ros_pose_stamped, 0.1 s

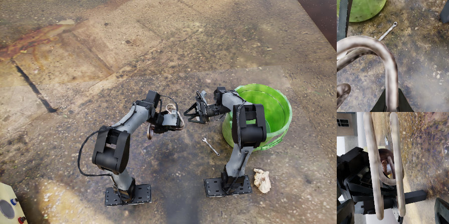R 310 -81 318, -1 94 -33, 8 -33 -94, 78. L 266 -1 291, -9 -66 -75, -97 23 -8, 7. Camera -161 39 1161, 51 -2 -86, -8 -100 -2
right_pose: {position: {x: 0.3104, y: -0.0809, z: 0.3179}, orientation: {x: -0.814, y: -0.037, z: -0.018, w: 0.579}}
right_gripper: {position: 0.0775}
left_pose: {position: {x: 0.2664, y: -0.0007, z: 0.2908}, orientation: {x: 0.568, y: -0.743, z: 0.249, w: 0.253}}
left_gripper: {position: 0.0074}

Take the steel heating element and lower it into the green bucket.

right_pose: {position: {x: 0.3167, y: -0.0509, z: 0.3178}, orientation: {x: -0.814, y: -0.039, z: -0.034, w: 0.579}}
right_gripper: {position: 0.0787}
left_pose: {position: {x: 0.2663, y: -0.0007, z: 0.2907}, orientation: {x: 0.569, y: -0.742, z: 0.248, w: 0.253}}
left_gripper: {position: 0.0000}
